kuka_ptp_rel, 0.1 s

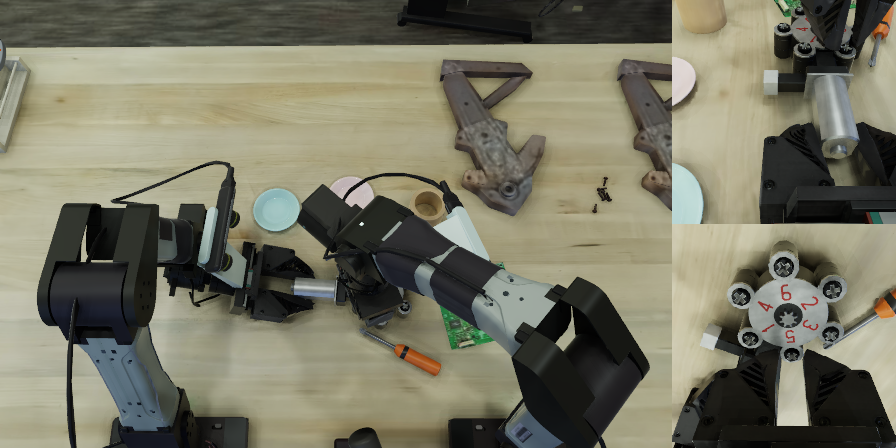R joints 47 99 70 -62 0 116, 204 -20 45, -1 0 -100, -93 -36 1, 19. L joints -1 114 42 -31 72 103, 229 65 14, -8 -95 -30, -100 8 0, 29. Camera -14 7 893, 38 1 -93, 1 -100 -1

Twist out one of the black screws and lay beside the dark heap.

R: PTP_REL {A1 0.05, A2 0.14, A3 -0.02, A4 0.18, A5 -0.08, A6 0.04}
R: GRIP(0.0)
L: PTP_REL {A1 0.00, A2 0.00, A3 0.00, A4 0.00, A5 0.00, A6 0.09}
L: GRIP(0.0)
